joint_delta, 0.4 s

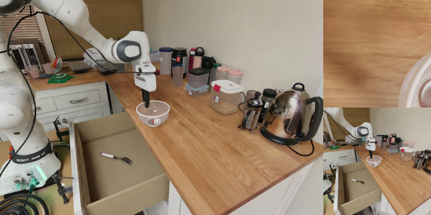R joints -5 -4 9 -134 -14 130 60, 501 2 73, 0 -17 -98, -4 -98 17, 9. Camera 184 -720 484, 43 77 -48, 87 -49 0

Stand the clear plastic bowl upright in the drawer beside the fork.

R506422495505525421470491
